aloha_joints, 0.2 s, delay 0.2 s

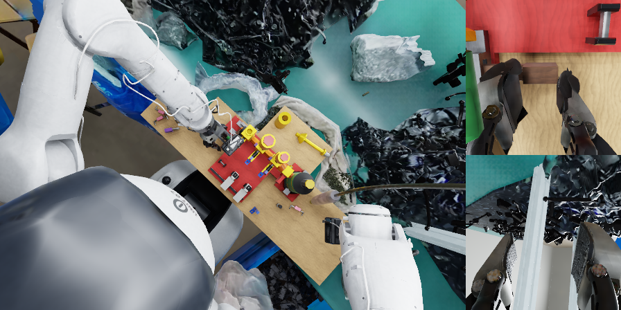R joints -110 76 86 -115 -61 -35 12, 415 -425 285, 27 -48 -83, 76 64 -12, 51. L joints 156 70 -115 -110 13 -3 2, 300 75 88, 1 -49 -87, -100 1 -1, 29. Camera 241 -31 985, 6 6 -100, 69 -73 0
[2.720, 1.213, -2.008, -1.920, 0.228, -0.044, 0.029, 0.24, -1.926, 1.326, 1.499, -2.015, -1.070, -0.618, 0.210, 0.42]

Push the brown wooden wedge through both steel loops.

[2.714, 1.232, -1.999, -1.905, 0.214, -0.055, 0.046, 0.00, -1.926, 1.326, 1.499, -2.015, -1.070, -0.618, 0.210, 0.43]
